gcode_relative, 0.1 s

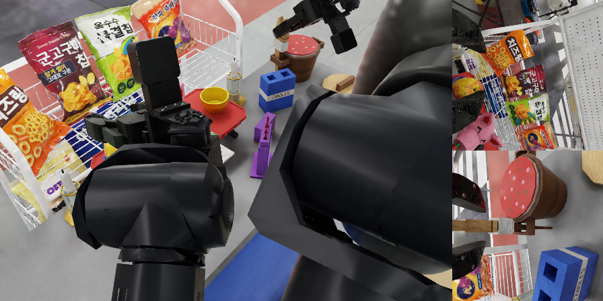R 496 -464 164, 66 -18 -73, 25 97 -1, 46. L 433 149 313, 90 -22 -37, -30 -94 -15, 62. Camera -13 426 726, 44 -55 -71, -78 -62 0

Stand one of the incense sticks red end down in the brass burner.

T1 G91 G1 X-0.5 Y-0.1 Z2.0 A0.0 B0.0 C0.0 S47.2
T2 G91 G1 X0.0 Y0.0 Z0.0 A0.0 B0.0 C0.0 S58.5
